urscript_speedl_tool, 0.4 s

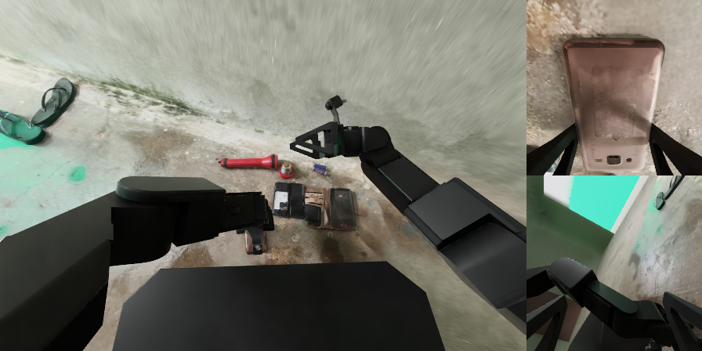R 77 433 331, -100 0 -4, -2 87 50, 95. L -31 750 232, -2 100 -1, -99 -2 -11, 68. Base. Camera 766, 0 87 49, 100 1 0

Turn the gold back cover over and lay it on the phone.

speedl(in_tool([0.000, 0.000, 0.000, 0.00, 0.00, 0.00]), a=5) # right
rq_move(12) # right
speedl(in_tool([0.002, -0.004, 0.000, 0.01, 0.00, 0.00]), a=5) # left
rq_move(98) # left
set_base([0.000, 0.000, 0.000])
